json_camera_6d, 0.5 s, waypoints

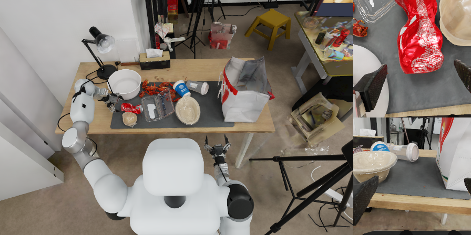R 221 99 1235, -3 -80 59, 100 -7 -5, 101. L -360 -77 1436, 45 28 85, -20 96 -22, 81. Camera 1192, -2 -56 -83
{"right": {"position": [0.221, 0.099, 1.235], "rotation": [-0.085, -0.590, -0.803, 0.996, -0.072, -0.053], "gripper": 0.101}, "left": {"position": [-0.360, -0.077, 1.436], "rotation": [0.870, 0.070, -0.489, -0.198, 0.956, -0.215], "gripper": 0.081}}

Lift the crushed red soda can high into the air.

{"right": {"position": [0.221, 0.099, 1.235], "rotation": [-0.085, -0.590, -0.803, 0.996, -0.072, -0.053], "gripper": 0.101}, "left": {"position": [-0.351, -0.071, 1.456], "rotation": [0.870, 0.069, -0.488, -0.195, 0.957, -0.213], "gripper": 0.080}}
